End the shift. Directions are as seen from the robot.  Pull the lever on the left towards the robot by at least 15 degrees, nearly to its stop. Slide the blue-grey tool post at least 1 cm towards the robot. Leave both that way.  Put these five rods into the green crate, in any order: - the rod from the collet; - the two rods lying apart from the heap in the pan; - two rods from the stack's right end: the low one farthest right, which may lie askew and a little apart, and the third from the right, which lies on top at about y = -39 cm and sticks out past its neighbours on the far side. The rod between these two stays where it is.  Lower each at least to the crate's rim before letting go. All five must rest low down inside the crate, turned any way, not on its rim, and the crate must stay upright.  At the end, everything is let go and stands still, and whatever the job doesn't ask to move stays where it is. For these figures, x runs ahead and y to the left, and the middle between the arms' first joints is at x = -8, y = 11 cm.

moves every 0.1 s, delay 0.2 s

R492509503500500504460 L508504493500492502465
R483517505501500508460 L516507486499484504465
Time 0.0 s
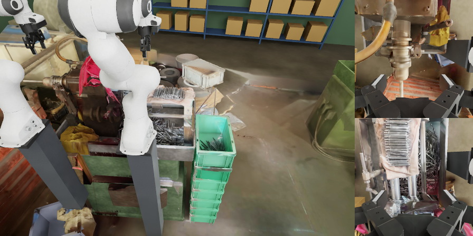C541 R458619523499600500489500401085e446535405 L301621536501600500495500400085e292535419

R479524508501499510460 L522509481499483506469
R480523508501499509460 L521508482499483506478
R480520507501499510460 L519509483500482505487
R480520507501499510460 L519510483500482505500
R480521507501500510460 L518511484500482505500
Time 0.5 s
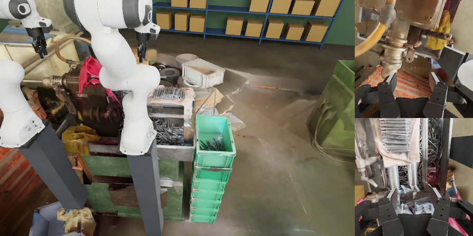C541 R449628525485599501490500401048e449533409 L310625529494600498523499403052e295537415

R480522508501500509465 L518512485499482505500
R479522508502499509475 L517514486499482505500
R480521507502499510484 L516515486499483505500
R480521507501500510493 L515517488499483505500
R480521507501500510500 L514518488499482505500
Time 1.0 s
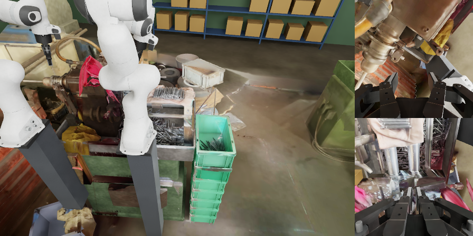C541 R438639528469595503491500400004e453530418 L319631521486599494554503416050e300538412

R479521507501499509500 L513520489499482505500
R480521506501499509500 L514521490499482505500
R480521507501500509499 L513523492499482505500
R480520508502500510499 L512524492499483505500
R481519507502499509499 L511522493499484504500
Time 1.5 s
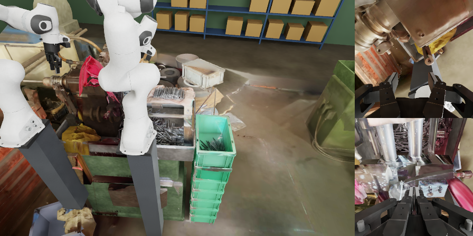C541 R428649531453588503492499400001e456528431 L326641514480597486579508439050e305537415

R485516506501499508499 L510518494500487503500
R488512505501500506499 L507514495500490503500
R493506504500500503499 L504508497500494502500
R494505502500500502499 L504507498499495501500
R494506503500500503499 L504507499500494501500
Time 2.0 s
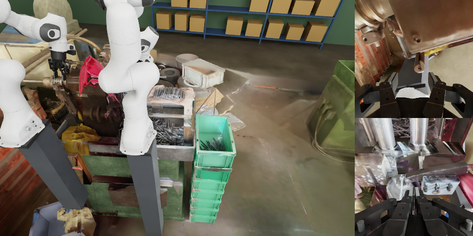C541 R420657533442581504492500400001e455527445 L330650511477595480590513460050e309534422

R493508502501500504499 L505509498499495501500
R495507503 L505507498500496501500
R495504503500500502499 L504506498500495501500
R495504503500500502499 L504506498500495501500
R495506503500500503499 L504507498499496501500
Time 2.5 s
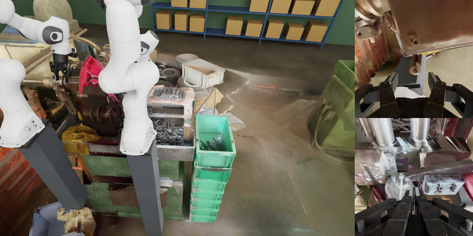C541 R417660534438578505492500400001e453527449 L331654509477595477594515468050e310533425

R496505502 L503505499
R498502501 L502502501
hold
hold
hold
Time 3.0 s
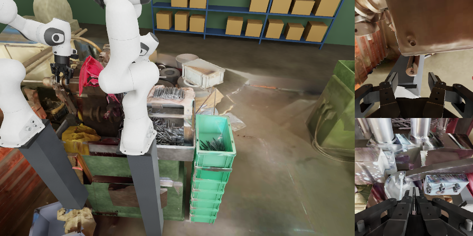C541 R415662534436577505492500400001e451527453 L332655509477594476595516472050e311533428

hold
R492510501 L497515497
R483520502 L493529493
R485520502 L494527493
R489514504 L496518496
R492508504 L498513497
R493509495 L498512497500499500460
R495507489 L499506499500499500460
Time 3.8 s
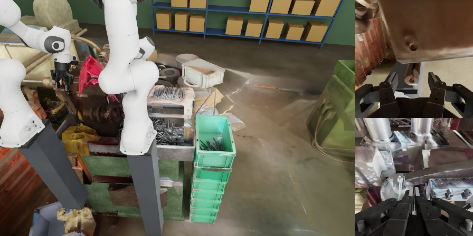C541 R409668535436577505492500400001e447529460 L330665506477594476595516472050e312531433

R499500488 L501498501500500500460
R499499485 L500499499500501500463
R498501482 L501500499500500500472
R497502481 L501500499500500500473
R498502487 L500501491500500501473
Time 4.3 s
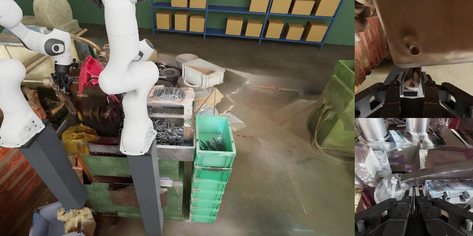C541 R408670531436577506491501400001e447528459 L329667506477594476595516473026e312531434

R498502492 L500503484499500502473
R498503494 L499505474498500503490
R498503494 L499507471497500503490
R501501506 L499508472498500503490
R504500519 L499509473498500503490e500504487
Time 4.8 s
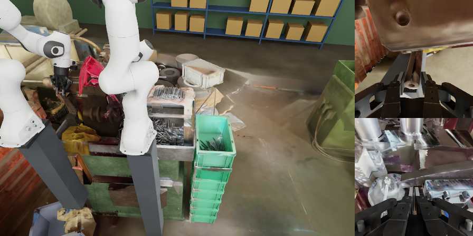C541 R408670529436577506491501400001e447528459 L329669498474593474594519472027e311532431

R509502532500499500516 L499508478498500503490
R513506535500499500516 L500507482
R509507521499499500513 L501503491
R505504511 L501501495
R496507503 L501499500500500501525
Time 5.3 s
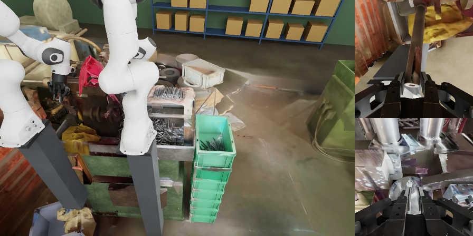C541 R412671541436577506492501400015e445530465 L328673489470591472593521472026e311533427

R491513501 L502499500499500501525
R487516501 L502499500499500501525
R488514502 L499500501500500500517e504502498
R493508502 L501489504500500500508e502506486
R496507501 L506477508
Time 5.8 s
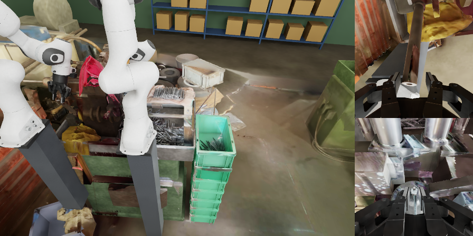C541 R408676542436577504493500400016e442533472 L328673488470591471593522472050e310533425

R498505501 L510469509
R498504501 L509471508
R499502501500500500483 L504485504
R499501500500500500483 L501494501
R499501500500500500487 L498501499
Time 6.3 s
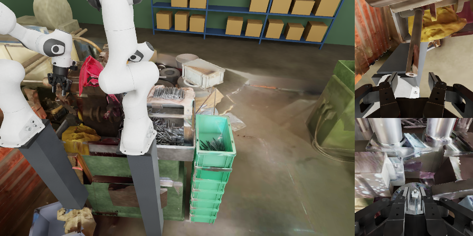C541 R407678543436577505493500400015e440534474 L332662492470591472593522472050e310536419

R499501501500500500491
R506501501500500500491
R513501500500500500491
R527501499
R539501498 Le503503496
R529500498 Le504503496
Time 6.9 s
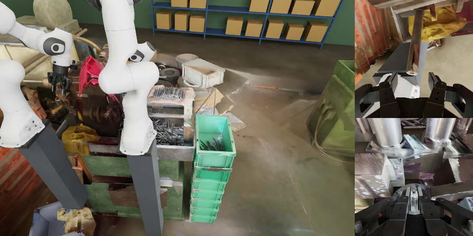C541 R410678542435576504493500400009e441534474 L332662492470591472593522471050e310536418

R526499498
R525498496
R536498495
R536489494499502500491
R529482493497503498491
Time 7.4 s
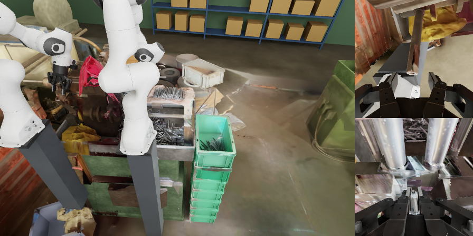C541 R425678542436577505492500400009e445533474 L332662492470591472593522471050e311537418

R525476493496504497491
R517485495497502498491
R519488494497502498491
R522486493496503498491
R531477494497505497491 Le504503496
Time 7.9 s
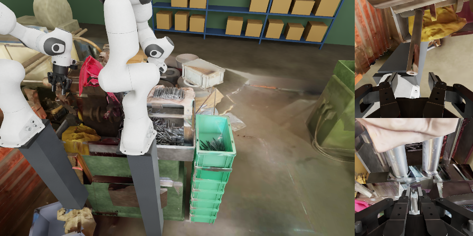C541 R440671540439579505486496401009e452530464 L332661492470591472593522471050e311537417

R520483494498503499491 Le504503495
R517487493497502498491
R521487494496503497491
R531478495496504497491
R519483494498502500491
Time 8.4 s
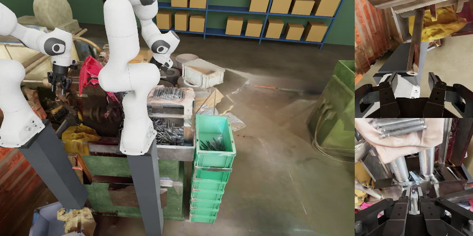C541 R451663539443582506480493402009e456528457 L331661492470591472593522471050e312538416

R517487494497502499491
R522487494496504497491
R532479494496504496491
R519484494498502499491
R516487494497502498491
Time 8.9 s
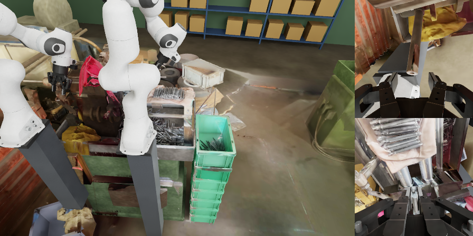C541 R464655537447585506472490404009e459527449 L332661492470591472593522471050e312538416

R521487494496504497491 Le504503496
R532478494496505497491 Le504504495
R519484494498502499491
R517488494497502498491
R521487495496503497491
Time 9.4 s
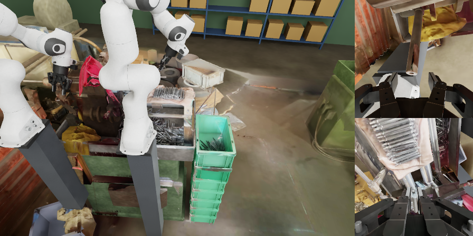C541 R476646536451587506465487407009e460527442 L332662492470591472593522471050e313538416

R530480494496504497491
R519484494497503499491
R512490494498502499491
R512493495498502498491
R515490495498502498491
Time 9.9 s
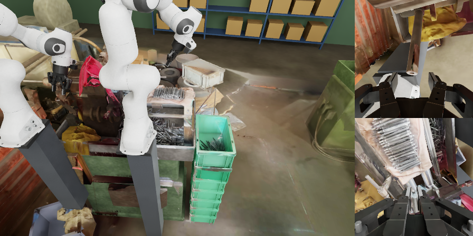C541 R486639534455589505460484410009e460527440 L332661492470591472593522471050e313539415

R512491495 Le504504496
R508494496498501500491 Le504504495
R507495496
R507496496498501499491
R507496497
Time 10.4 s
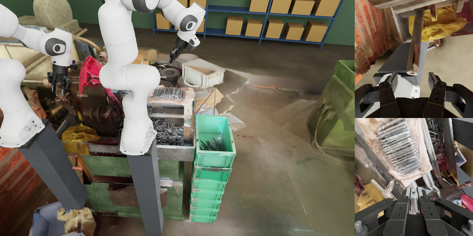C541 R492635534456590505457484411009e460527439 L331661492470591472593522471050e314540414

R506497497498501499491
R506496496
R504498496
R502500497
R501501497
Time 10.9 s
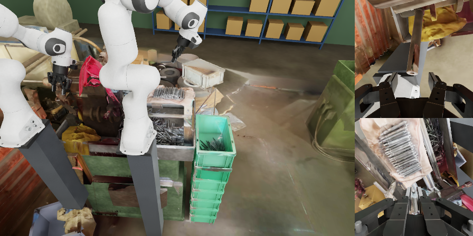C541 R495633533458591504455483412009e460527439 L332661492470591472593522471050e314540414

R501501497
R501500498
R501500498
hold
hold
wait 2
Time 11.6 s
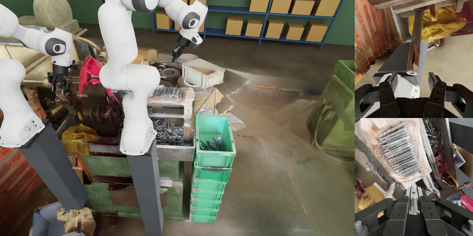C541 R495633533458591503455482412009e460527440 L332661492470591472593522471050e314540414

R504502500499501499491e500500503
R515508500497504497491e500500510
R531516501495508494491e500500521
R545525501494512491491e502501532
R556532500492514489491e505504540
R564540495490516488491e512508546
R570548490489517488491e522514549
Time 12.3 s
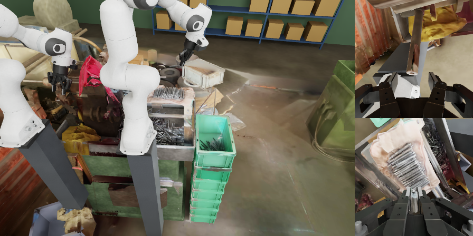C541 R513642532469595501439481423009e464529452 L332661492470591472593522471050e314540414

R572557484490518488491e531521548
R571565478491518490491e541528544
R567573472492518492491e551535538
R560580467493518494491e558542529
R549585464495518496491e561547517
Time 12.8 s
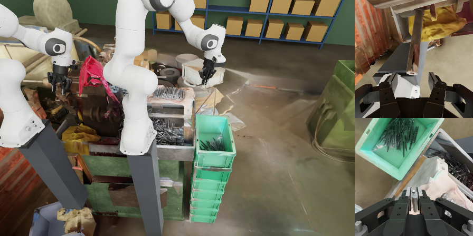C541 R547670523485598490415482450009e477539472 L332661492470591472593522471050e314540414

R538587463498519498491e562551505
R528586464500519499491e560554493
R519582467502518500491e554554484
R509575472503517500491e546552478
R503566477505516501491e538548474
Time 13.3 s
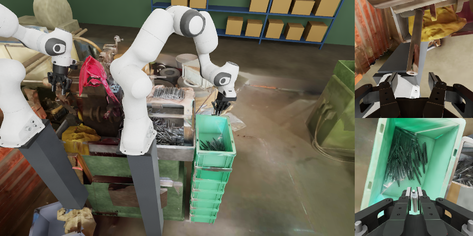C541 R567716501486598488403484484009e507564478 L332661492470591472593522471050e314540414

R499555483505515501491e530542473
R498543489505513501491e522534476
R498530494504510500491e514525482
R498516498503506500491e507513489
R500504501e502504495
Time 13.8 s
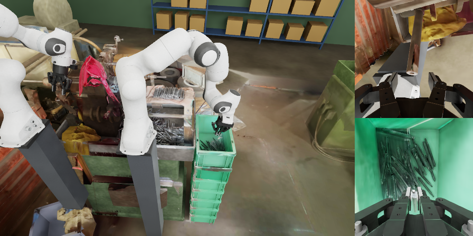C541 R567746490482598499402482510009e524586466 L332661492470591472593522471050e314540414

R501499503
R500498503
hold
hold
hold
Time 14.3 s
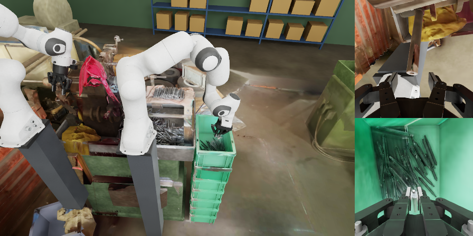C541 R567749490482598501402482513009e525590464 L332661492470591472593522471050e314540414

R499499501500500500514
R500499500500500500508
R500500500500500500508
hold
R497481514500500499500
R496461527500500498500
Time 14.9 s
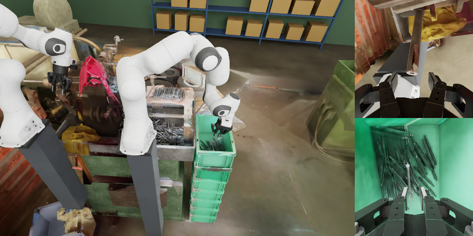C541 R567749490482598501402482513016e524586465 L332661492470591472593522471050e314540414

R494448536499500497500
R492451532
R493458528500500498500
R495457528
R494454531500501498500
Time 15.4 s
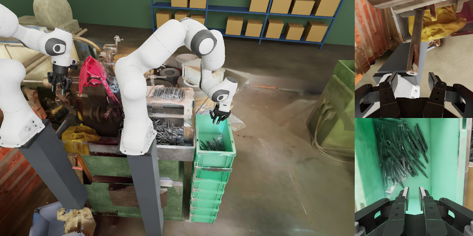C541 R565728504486599501402486512016e517573470 L332661492470591472593522471050e314540414

R493454532
R490455531499500498500
R487456529499500498500
R479457526500500497500
R473458522
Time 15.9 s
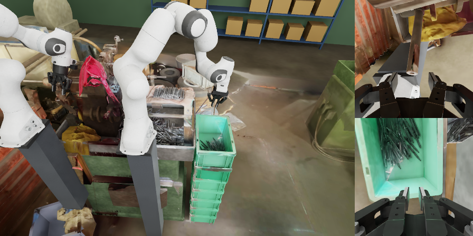C541 R561702523490599501401490513016e503556473 L332661492470591472593522471050e314540414

R464462517500501498500
R460464515
R455468512500500498500
R454470509500500498500
R454470509500501497500
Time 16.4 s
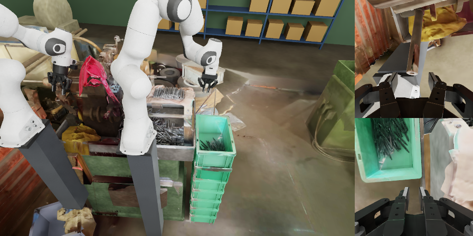C541 R545684532493600501401493513016e487543471 L332661492470591472593522471050e314540414

R453470510
R453470510499500498500
R454470509499500498500
R454470510
R454470509500500498500
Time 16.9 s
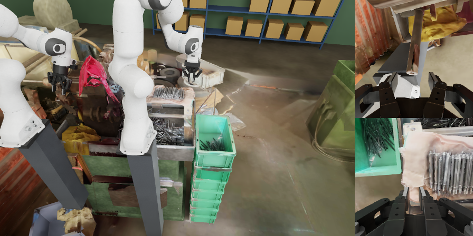C541 R520668537497600500401497513016e469532464 L332662492470591472593522471050e314540414

R473482505
R492495501
R505504500
R503502502
R499499504
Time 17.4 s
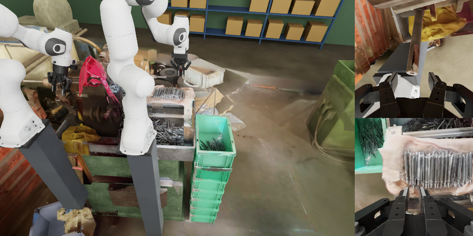C541 R506658539500600499401500513016e456528457 L332662492470591472593522471050e314540414

hold
hold
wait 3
R500515500
R500530500
R501528500
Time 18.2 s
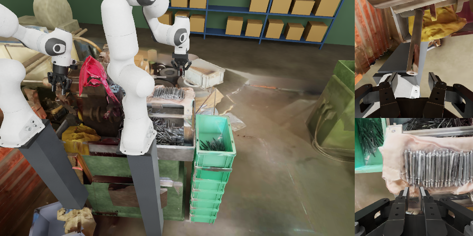C541 R506659540499600500401500513016e458529458 L332662492470591472593522471050e314540414

R502526500
R501525500
R500525500
R501528501
R502527501
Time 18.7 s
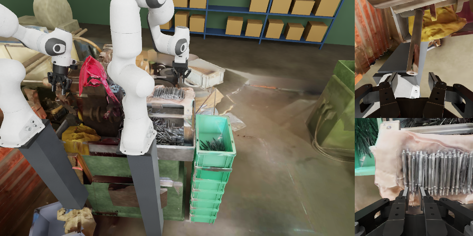C541 R506674539499600499401499513016e466532465 L332662492470591472593522471050e314540414

R500524501
R500518502
R502508502
R501508501
R500511501
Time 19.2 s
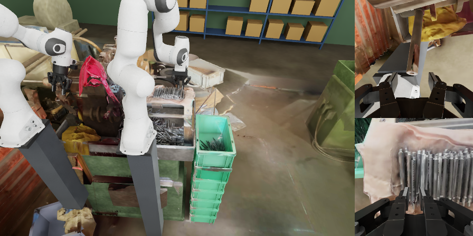C541 R506685539499600500401499513016e473536472 L332662492470591472593522471050e314540414

R501507501
R501503502
R500501501500500499483
R500501501500500499483
R500501501501500500487
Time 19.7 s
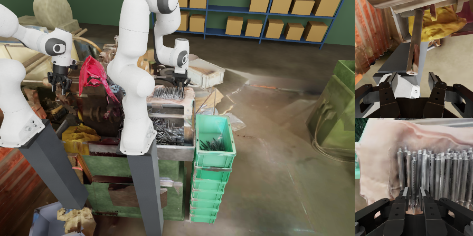C541 R506688539499600500401499513013e475538474 L332662492470591472593522471050e314540414

R500501501501500500491
R500493501501500500491
R500485501500500500491
R517473494
R533468486
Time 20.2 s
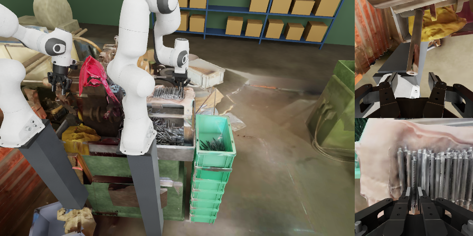C541 R506687540500600500401500513009e474537473 L332662492470591472593522471050e314540414

R544468483
R540470486
R536469488
R538468486
R523482491
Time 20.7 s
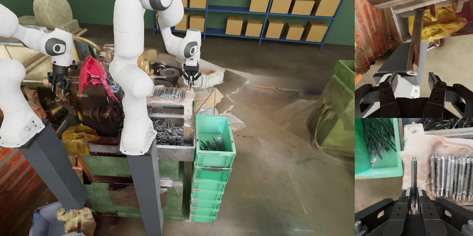C541 R524671534500600500401500513009e471533464 L332662492470591472593522471050e314540414

R505495499
R493503504
R498501501
R502499499
hold
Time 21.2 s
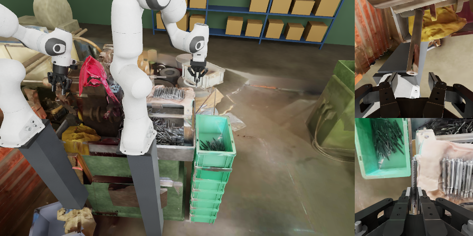C541 R532665531499600500401499513009e470532462 L332662492470591472593522471050e314540414

hold
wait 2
R502503500e503501501
R509512499501500501491e512505506
R521526498501499503491e527513513
R532542497501499505491e542522520
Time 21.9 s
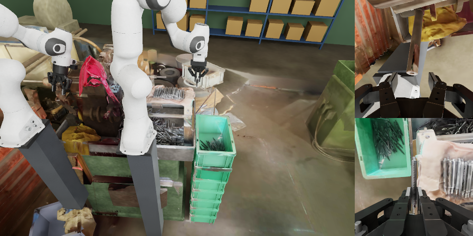C541 R533666531499600500401499513009e474534463 L332662492470591472593522471050e314540414

R540553493502500506491e552531522
R542562487502500505491e555538520
R542571479502500505491e556545517
R539579472501500505491e556553513
R534583466501500504491e553559509
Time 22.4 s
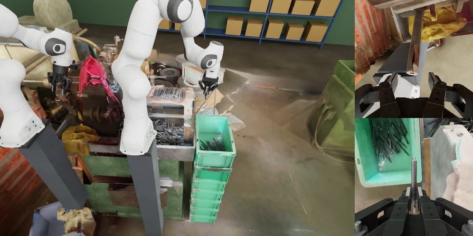C541 R551695523490599502401490513009e496549470 L332662492470591472593522471050e314540414

R528583460500500503491e546561503
R520578457500499502491e538559499
R513571459500499502491e530556496
R507559464500499502491e522547494
R503544473e515536495
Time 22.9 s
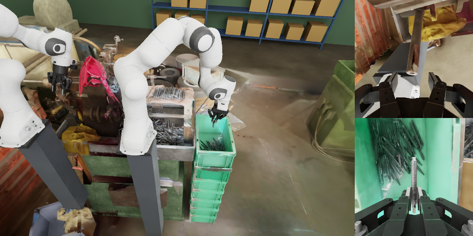C541 R563733503484599502402484513009e517575473 L332662492470591472593522471050e314540414

R502525485e507521498
R501508496e502507500
hold
hold
hold
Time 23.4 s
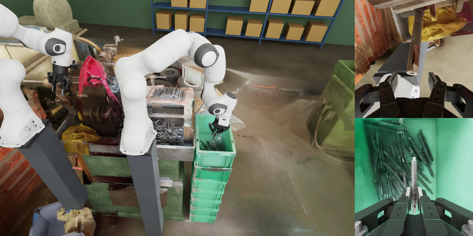C541 R564749493483598502402483512009e523589471 L332662492470591472593522471050e314540414

hold
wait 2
R500501499499500500514
R500500499499500500508
R500500500499500500508
hold
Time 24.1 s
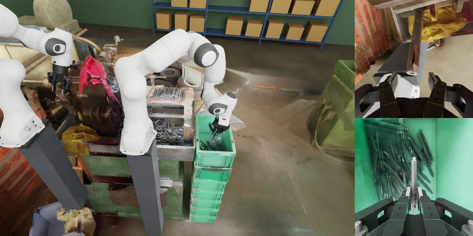C541 R564749493483598502402482512013e523588471 L332662492470591472593522471050e314540414

R492479497500500499500
R484459494500499497500
R476443492500499495500
R475446493499500495500
R477452493499500496500
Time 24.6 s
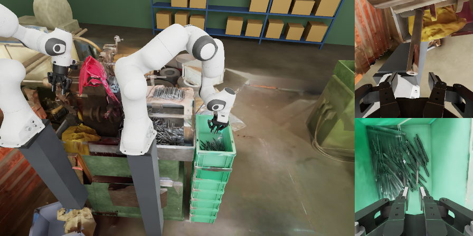C541 R561739492485599501402485512017e519579470 L332662492470591472593522471050e314540414

R479452492499500496500
R477449494500500495500
R475449495500500495500
R471453503500500495500
R471455507499500496500
